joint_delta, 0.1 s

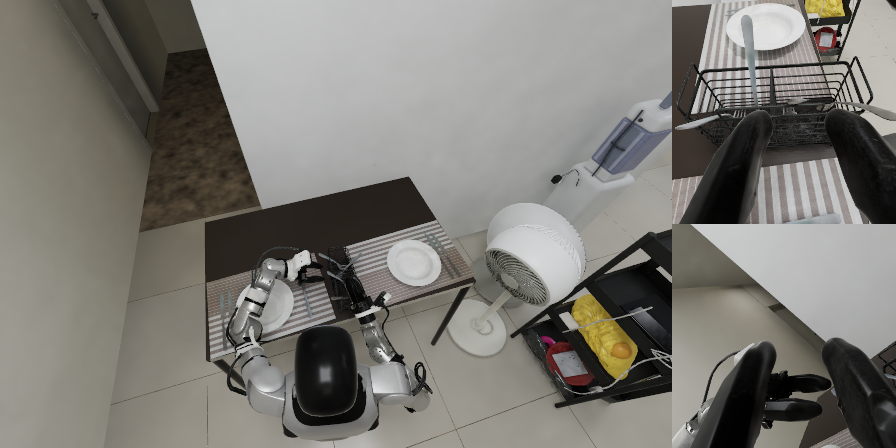R joints 2 -29 28 -31 72 -23 1, 293 -89 248, 86 28 43, 52 -44 -74, 28. L joints -65 38 -41 32 -36 19 -67, 360 4 194, 9 -88 -47, -100 -10 -1, 31. Camera -123 -26 1061, 62 -4 -79, -9 -100 -3

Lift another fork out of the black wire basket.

R500500500500500500500501 L502497499498501500505501
